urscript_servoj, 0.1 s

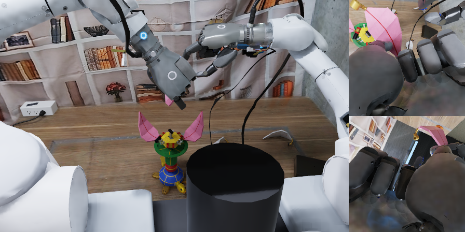R joints -7 -44 -26 -88 6 60 50, 477 -46 455, 0 54 -84, -36 -79 -50, 21, tips -31 -156 225, -27 -183 226, -7 -148 128, 12 -151 122, 32 -151 116. L joints -53 48 84 -114 89 -64 39, 438 4 399, 65 -22 -72, -56 -78 -27, 2, tips -34 161 224, -36 170 224, -12 147 136, 10 150 133, 29 151 125. Camera -204 71 813, 80 -8 -59, -10 -99 0
servoj([-0.1263, -0.7658, -0.4485, -1.5339, 0.1011, 1.0477, 0.8785]) # right
rq_move(199) # right
set_thumb([-0.031, -0.156, 0.225]) # right
set_index([-0.027, -0.183, 0.226]) # right
set_middle([-0.007, -0.148, 0.128]) # right
set_ring([0.012, -0.151, 0.122]) # right
set_little([0.032, -0.151, 0.116]) # right
servoj([-0.9336, 0.8421, 1.4646, -1.9927, 1.5578, -1.1172, 0.6729]) # left
rq_move(250) # left
set_thumb([-0.034, 0.161, 0.224]) # left
set_index([-0.036, 0.170, 0.224]) # left
set_middle([-0.012, 0.147, 0.136]) # left
set_ring([0.010, 0.150, 0.133]) # left
set_little([0.029, 0.151, 0.125]) # left

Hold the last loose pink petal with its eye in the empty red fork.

servoj([-0.1269, -0.7653, -0.4485, -1.5328, 0.1006, 1.0483, 0.8781]) # right
rq_move(192) # right
set_thumb([-0.031, -0.157, 0.225]) # right
set_index([-0.027, -0.182, 0.225]) # right
servoj([-0.9359, 0.8432, 1.4679, -1.9927, 1.5569, -1.1154, 0.6729]) # left
rq_move(255) # left
set_ring([0.010, 0.149, 0.133]) # left
